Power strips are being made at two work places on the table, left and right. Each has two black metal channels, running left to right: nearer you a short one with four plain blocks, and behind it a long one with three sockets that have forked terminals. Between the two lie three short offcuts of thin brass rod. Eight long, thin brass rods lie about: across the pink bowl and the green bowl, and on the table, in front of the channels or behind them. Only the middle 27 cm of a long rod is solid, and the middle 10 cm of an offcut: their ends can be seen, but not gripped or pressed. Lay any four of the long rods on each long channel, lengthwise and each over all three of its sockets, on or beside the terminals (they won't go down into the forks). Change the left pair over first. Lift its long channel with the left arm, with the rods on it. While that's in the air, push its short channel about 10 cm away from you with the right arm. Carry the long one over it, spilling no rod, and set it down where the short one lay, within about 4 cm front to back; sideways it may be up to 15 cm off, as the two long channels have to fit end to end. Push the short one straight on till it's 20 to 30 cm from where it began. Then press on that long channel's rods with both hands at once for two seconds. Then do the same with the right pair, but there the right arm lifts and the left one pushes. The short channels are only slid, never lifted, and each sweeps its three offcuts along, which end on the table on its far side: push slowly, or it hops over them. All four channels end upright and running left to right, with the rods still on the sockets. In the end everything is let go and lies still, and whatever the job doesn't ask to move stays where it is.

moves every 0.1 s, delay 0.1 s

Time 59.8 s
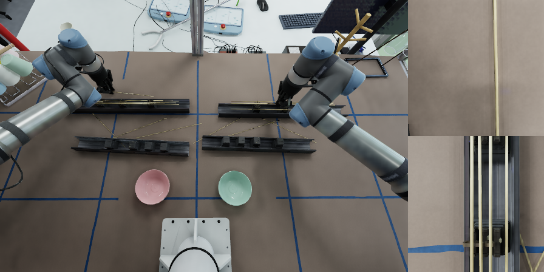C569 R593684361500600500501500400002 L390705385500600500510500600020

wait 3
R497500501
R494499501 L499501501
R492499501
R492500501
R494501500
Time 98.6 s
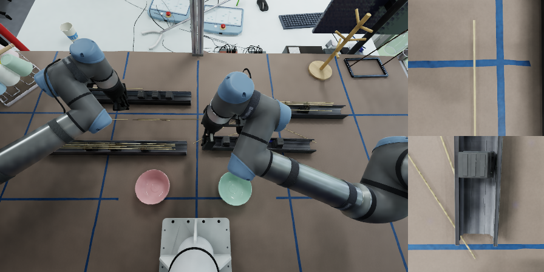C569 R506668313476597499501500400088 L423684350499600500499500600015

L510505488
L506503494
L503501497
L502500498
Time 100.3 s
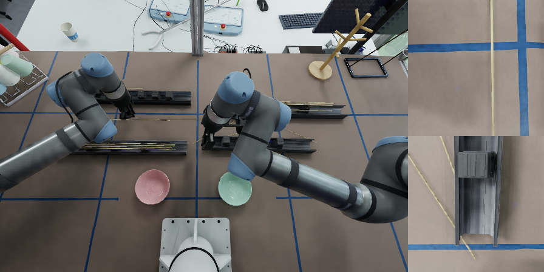C569 R506668313476597499501500400088 L427694346500600500500500600015

L500535500
L499525500
L499517500
L499511500
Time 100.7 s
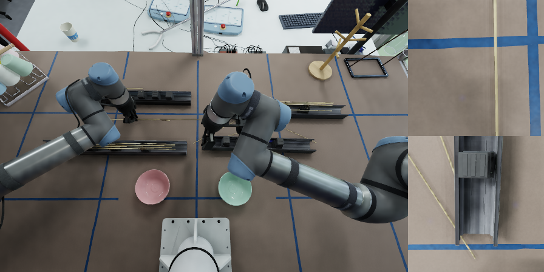C569 R506668313476597499501500400088 L427702346500600500500500600015

L500507500
L500505500
L500503500
hold
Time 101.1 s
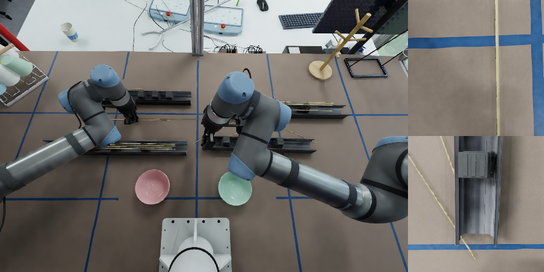C569 R506668313476597499501500400088 L427704346500600500500500600015

hold
hold
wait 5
L499500500500500500486
L499500500500501500486
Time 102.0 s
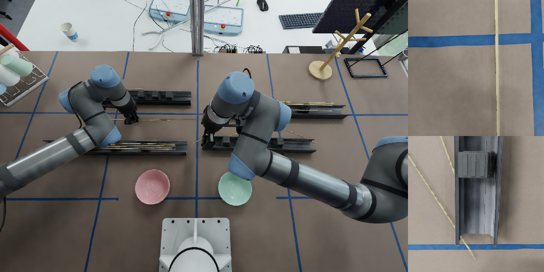C569 R506668313476597499501500400088 L427705346500600500500500600015

L499500500500500500486
hold
L499495500
L499489500
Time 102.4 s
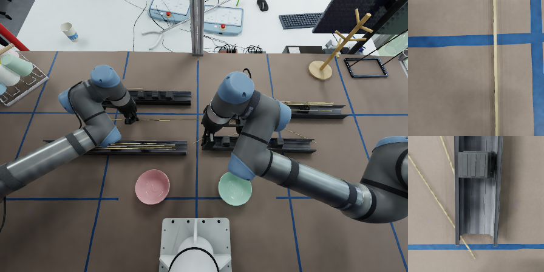C569 R506668313476597499501500400088 L427705346500600500500500600002

L499474500
L499460500
L499454500
L499451500
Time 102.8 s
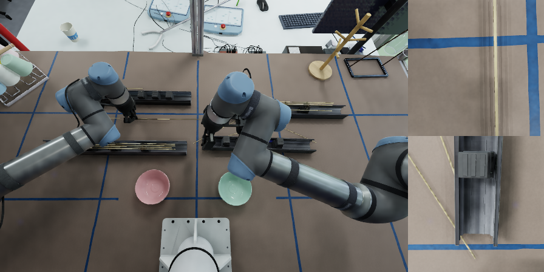C569 R506668313476597499501500400088 L427700346500600500500500600002

L499459500
L498467500
L498478500
L498486500
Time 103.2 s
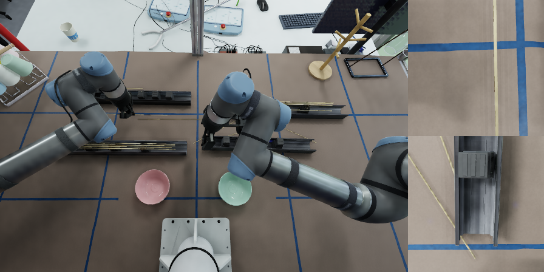C569 R506668313476597499501500400088 L427690346500600500500500600002

L499492500
L499496500
L499498501
hold
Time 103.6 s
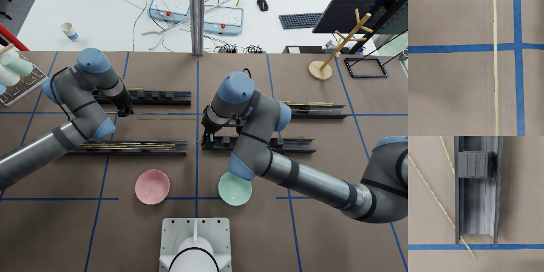C569 R506668313476597499501500400088 L427687346500600500500500600002

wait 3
L499498505
L498495510
L495489528
L492485544
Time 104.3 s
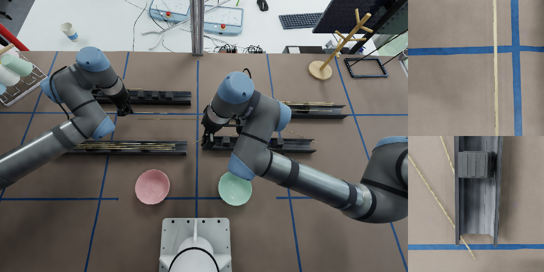C569 R506668313476597499501500400088 L426687347500600500500500600002

L488487562
L484490576
L482494586
L481496591500499500499
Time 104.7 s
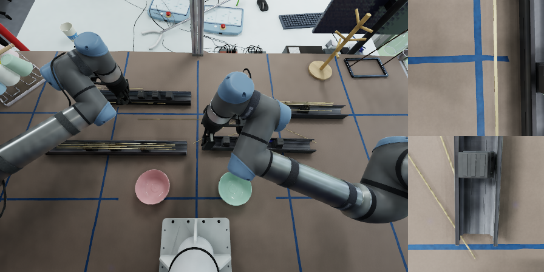C569 R506668313476597499501500400088 L423684360499600500500500600002

L482498588
L483500584
L487512567
L490524553
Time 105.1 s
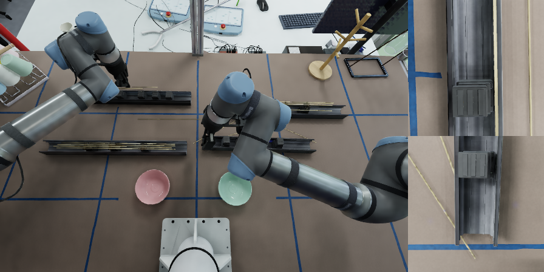C569 R506668313476597499501500400088 L418684381499600500499500600002

L494540534
L497552520
L499553511
L501552504
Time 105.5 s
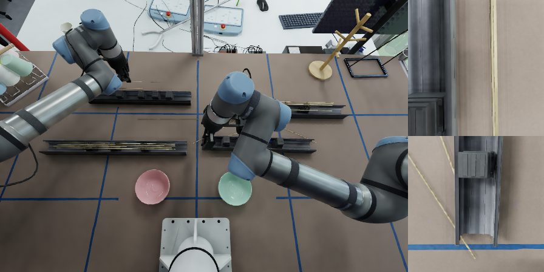C569 R506668313476597499501500400088 L416692391499600500499500600002

L502540501
L502530500
L502519499
L503511499
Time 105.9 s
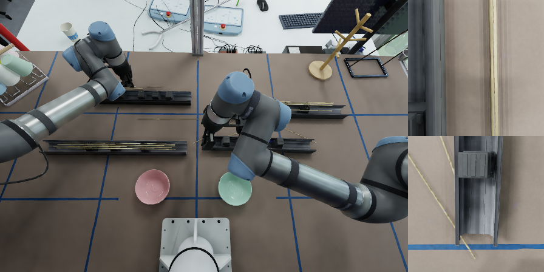C569 R506668313476597499501500400088 L415703392499600500499500600002

L503506499
L503503499
L503501499
L502501500
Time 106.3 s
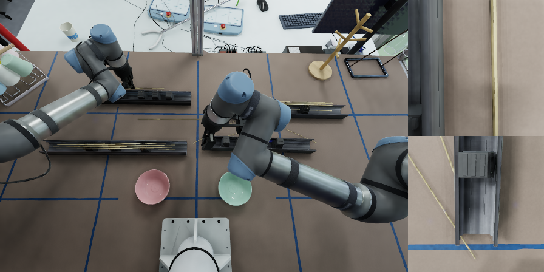C569 R506668313476597499501500400088 L416704392499600500499500600002

L502500500
hold
hold
hold
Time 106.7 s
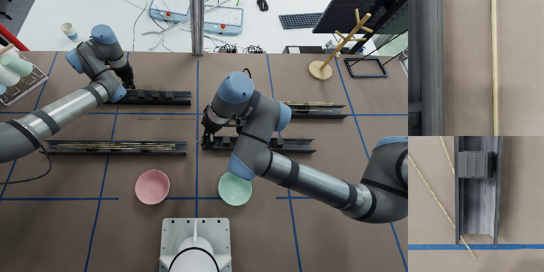C569 R506668313476597499501500400088 L416705392499600500499500600002

hold
hold
L499500500500500500514
L499500500500500500513
L499493500500500500513
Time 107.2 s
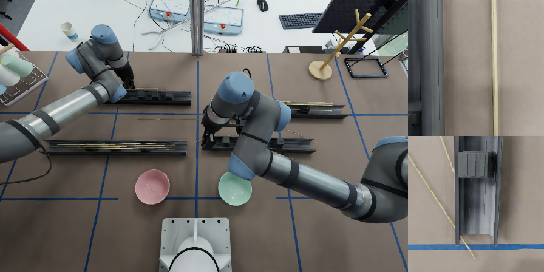C569 R506668313476597499501500400088 L416705392499600500499500600002

L499487500500500500513
L499469500
L497452500
L500442498
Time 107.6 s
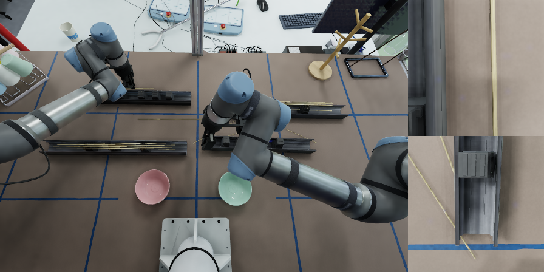C569 R506668313476597499501500400088 L417701392499600500499500600015

L502436496
L514447485
L525459475
L542474459
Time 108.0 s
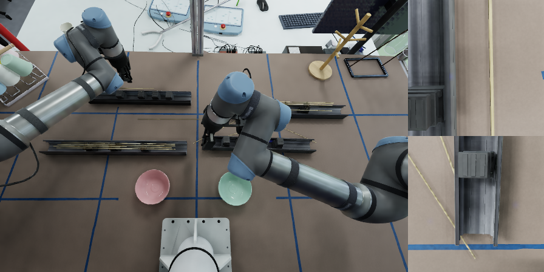C569 R506668313476597499501500400088 L418688391499600500499500600015

L556486446
L568494435500499500500
L574498429
L577499426
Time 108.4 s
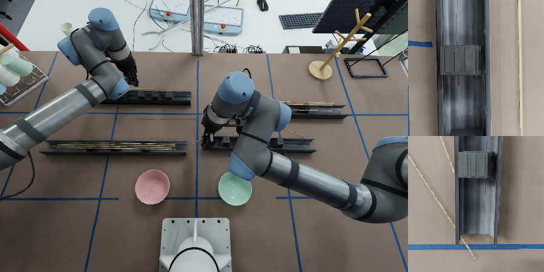C569 R506668313476597499501500400088 L431683380500600500499500600015

L579500425
L575502428
L571504432
L561508442
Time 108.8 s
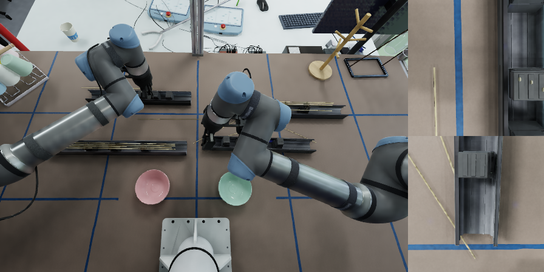C569 R506668313476597499501500400088 L450682363500600500498500600015

L552511451
L539512463
L529510473
L518508483
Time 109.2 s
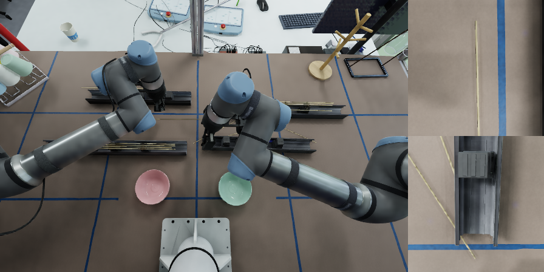C569 R506668313476597499501500400088 L463685351500600500498500600015

L511505490
L506503495
L503501498
L502500499
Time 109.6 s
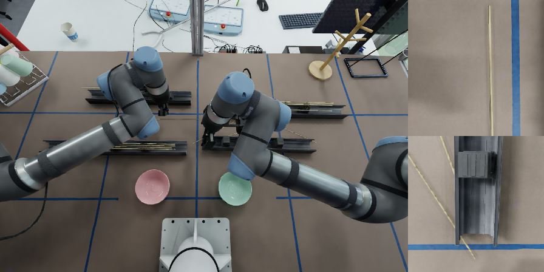C569 R506668313476597499501500400088 L466686347499600500498500600015

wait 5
L500508501
L500515502
L499532502
L499548502
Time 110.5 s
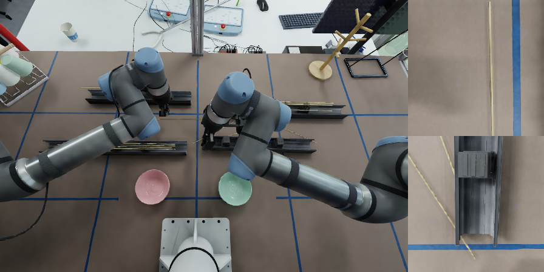C569 R506668313476597499501500400088 L467687347500600500498500600015

L499551501
L499551501
L499540500
L499529500
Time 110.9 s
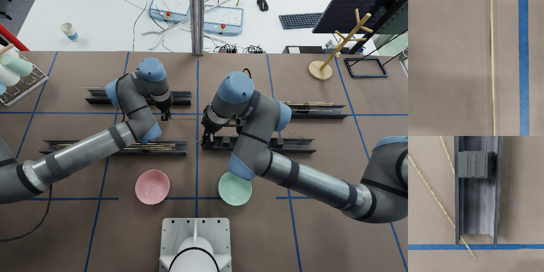C569 R506668313476597499501500400088 L467699348500600500498500600015

L499519500
L499512500
L499507500
L499504500
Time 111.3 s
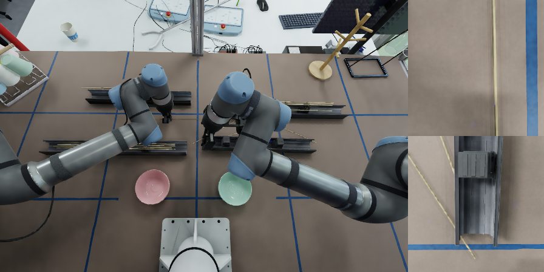C569 R506668313476597499501500400088 L467704348500600500498500600015

L499503500
L499502500
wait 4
L498501499
L498501499
L498501499
L498501499
L498501499
L498501499
L498501499500500500486
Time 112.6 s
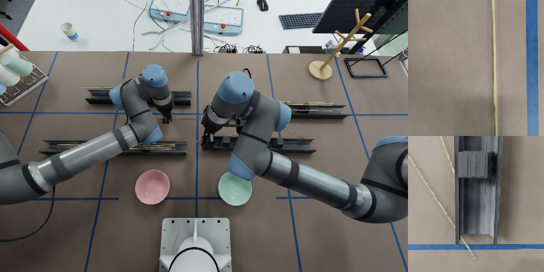C569 R506668313476597499501500400088 L467704348500600500498500600015

L498501499500500500486
L498501499500500500486
L498501499
L498495499
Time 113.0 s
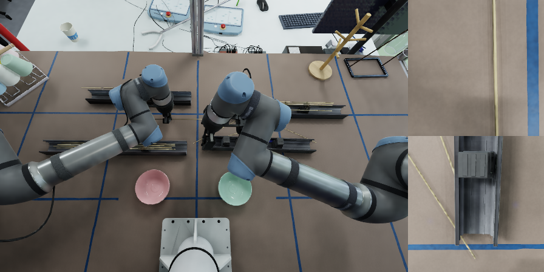C569 R506668313476597499501500400088 L467705348500600500498500600002

L498489499
L499474499
L499461500
L498454501
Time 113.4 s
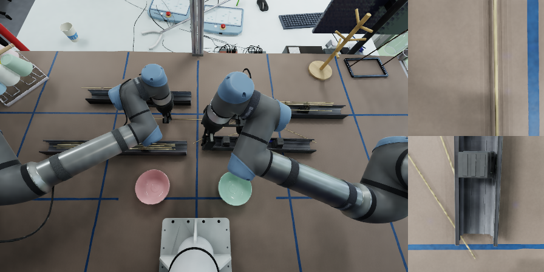C569 R506668313476597499501500400088 L467702347500600500498500600002

L498452501
L498459501
L498467501
L498478501
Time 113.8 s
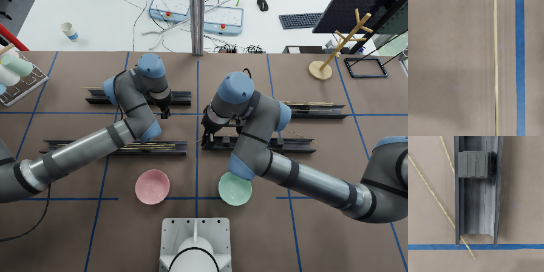C569 R506668313476597499501500400088 L467692348500600500498500600002

L497487500
L497493500
L497496500
L498497501
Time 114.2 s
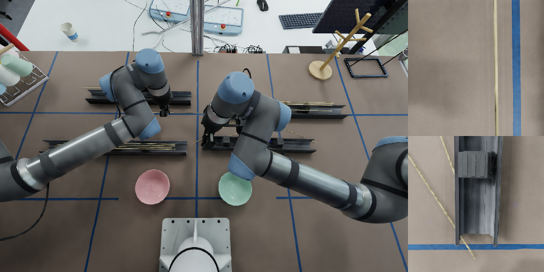C569 R506668313476597499501500400088 L467688348500600500498500600002

L498498501
L498499501
hold
hold
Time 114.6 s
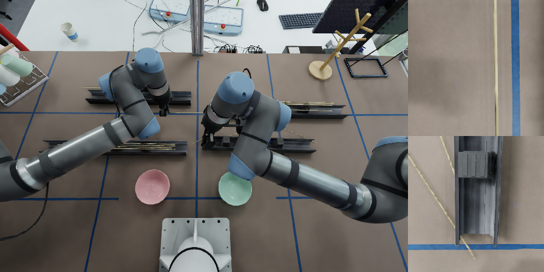C569 R506668313476597499501500400088 L467687348500600500498500600002

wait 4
L498496505
L496493510
L487487526
L480484541
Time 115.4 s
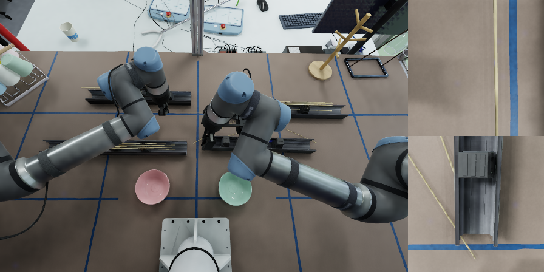C569 R506668313476597499501500400088 L466687349500600500498500600002

L471486559
L465490572
L461493581
L458496586
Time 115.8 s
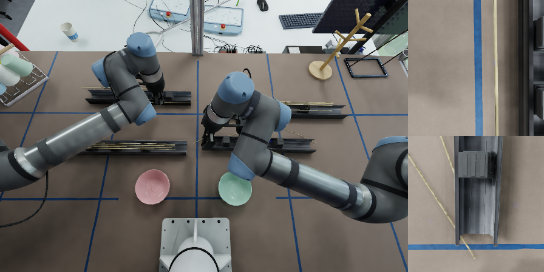C569 R506668313476597499501500400088 L460684361500600500498500600002

L458497585
L460499581
L467510567
L473521554
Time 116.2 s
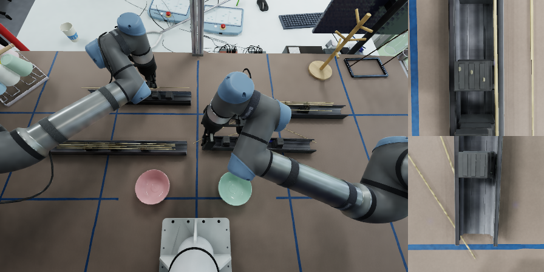C569 R506668313476597499501500400088 L449684381500600500498500600002

L483538536
L490552522
L495553511
L499552504
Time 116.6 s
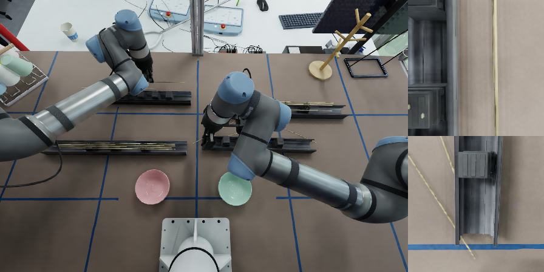C569 R506668313476597499501500400088 L444691392500600500498500600002

L501541501
L502531500
L502519499
L502511499
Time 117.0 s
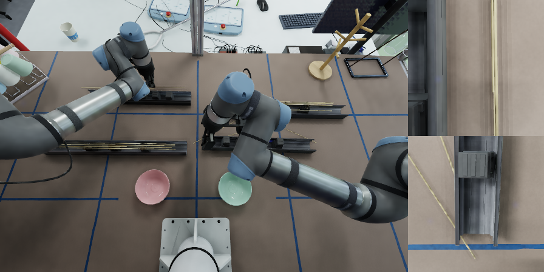C569 R506668313476597499501500400088 L443702392500600500498500600002

L503506499
L503503499
L503502499
L503501499
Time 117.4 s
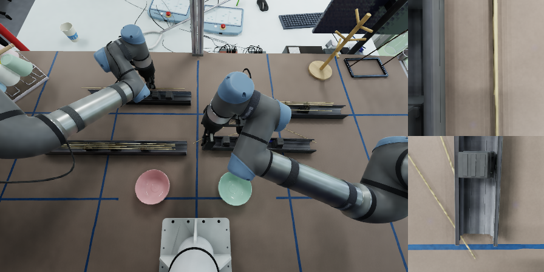C569 R506668313476597499501500400088 L443704392500600500498500600002

L503501499
L502500500
hold
hold
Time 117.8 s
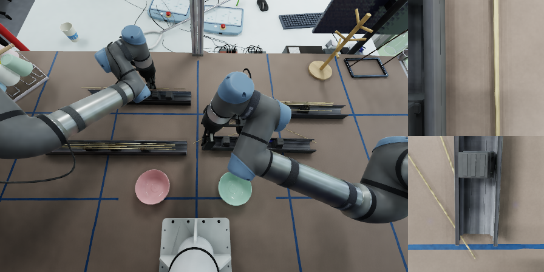C569 R506668313476597499501500400088 L443704392500600500498500600002

hold
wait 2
R500500500500500500460 L499500500499500500514
R500500500500500500460 L499500500499500500511
R500500500500500500460 L499493500500500500511
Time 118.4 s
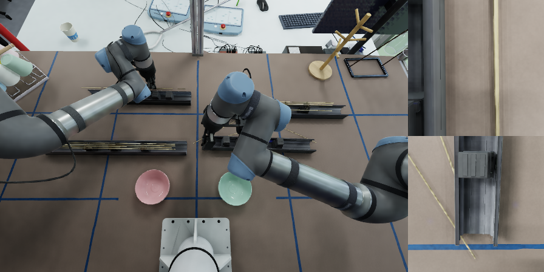C569 R506668313476597499501500400088 L444704392500600500498500600002

L499485500500500500510
R500500500500500500460 L499465501
R500500500500500500460 L497448501
R500500500500500500460 L496438497
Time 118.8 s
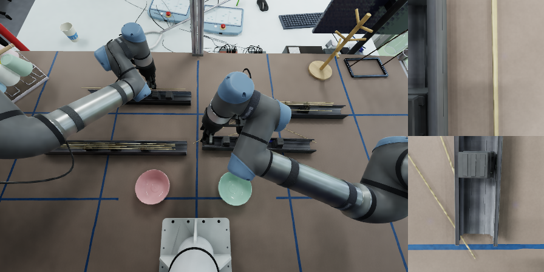C569 R506668313476597499501500400047 L444701392500600500498500600012

R500500500500500500460 L494433494
R500500500500500500466 L484444477
R500500500500500500481 L474456462
R494501499500500500492 L461469441
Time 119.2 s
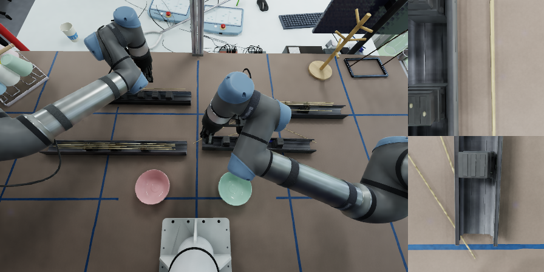C569 R506668313476597499501500400008 L443686390500600500498500600012

R488501498500500500493 L451478425
R471502497 L445483413
R455502495 L441487405
R434503493 L440489401
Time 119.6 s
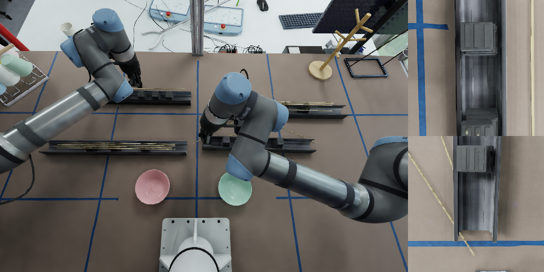C569 R503669313476597499501499400000 L433680375500600500498500600012

R418504492 L439489399
R407504490 L438489399
R400504489 L438489399
R396504489 L438490399
